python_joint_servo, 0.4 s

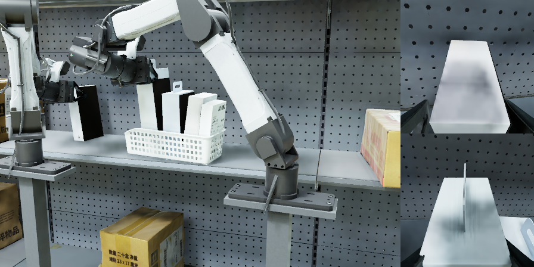R joints 81 123 107 -60 76 68, 231 103 223, 97 -9 -24, -7 -99 12, 48. L joints 39 81 23 38 47 8, 340 424 148, 96 -17 -23, -15 -98 11, 66. Camera -785 -437 305, 92 35 -21, 35 -94 0
right.servo_j([1.410, 2.153, 1.869, -1.046, 1.320, 1.192])
right.gripper.move(0.048)
left.servo_j([0.677, 1.409, 0.402, 0.664, 0.821, 0.136])
left.gripper.move(0.066)

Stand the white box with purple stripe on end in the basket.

right.servo_j([1.409, 2.163, 1.697, -0.839, 1.324, 1.182])
right.gripper.move(0.043)
left.servo_j([0.661, 1.409, 0.402, 0.694, 0.802, 0.117])
